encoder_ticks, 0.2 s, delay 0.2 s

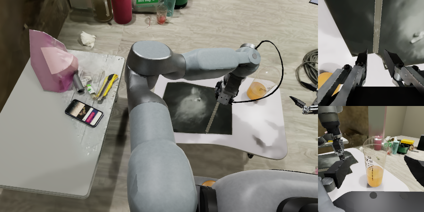R joints -57 47 30 73 41 10 -66, 517 -285 178, 58 81 -6, 82 -58 0, 92. L joints -18 -76 69 -75 30 -40 66, 503 -23 43, 8 -3 -100, 31 95 -1, 30. Camera -34 232 923, 47 1 -88, 12 -99 5
1399,2579,2390,2883,2515,2166,1299,92,1847,1185,2836,1195,2395,1598,2793,30

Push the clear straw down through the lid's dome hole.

1399,2579,2390,2883,2515,2166,1299,92,1834,1174,2877,1209,2397,1608,2753,30
